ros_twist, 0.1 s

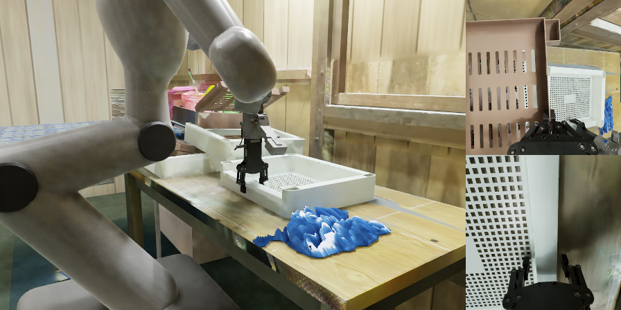R 244 -144 37, -1 0 -100, -100 1 1, 52. L 427 137 296, 38 -39 -84, 7 -89 44, 2. Camera -290 -981 324, 48 85 -20, 87 -49 -1

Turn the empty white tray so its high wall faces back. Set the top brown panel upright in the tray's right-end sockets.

right_twist: {linear: {x: -0.001, y: -0.012, z: 0.131}, angular: {x: -0.09, y: -0.13, z: 0.16}}
right_gripper: {position: 0.070}
left_twist: {linear: {x: 0.000, y: 0.000, z: 0.000}, angular: {x: 0.00, y: 0.00, z: 0.00}}
left_gripper: {position: 0.000}
